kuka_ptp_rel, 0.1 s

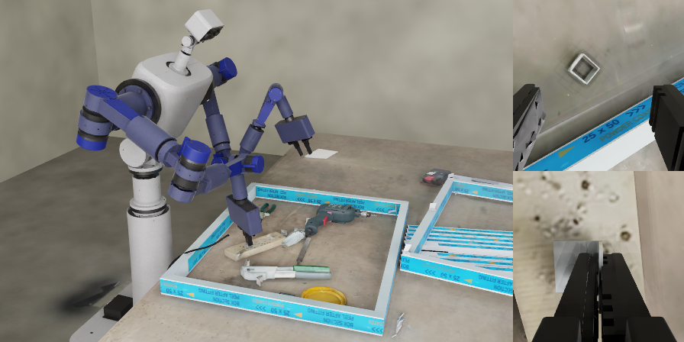R joints 9 72 -5 -102 63 76 37, 434 -140 43, 11 13 -98, 76 -64 0, 1. L joints 33 113 -83 -126 39 128 -54, 450 431 178, 41 15 -90, 88 -34 34, 40. Base. Camera 1034 -1620 871, -34 88 -34, 93 36 0

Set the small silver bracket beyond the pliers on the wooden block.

R: PTP_REL {A1 -0.09, A2 0.03, A3 -0.05, A4 0.10, A5 -0.09, A6 -0.08, A7 0.00}
R: GRIP(0.0)
L: GRIP(39.7)
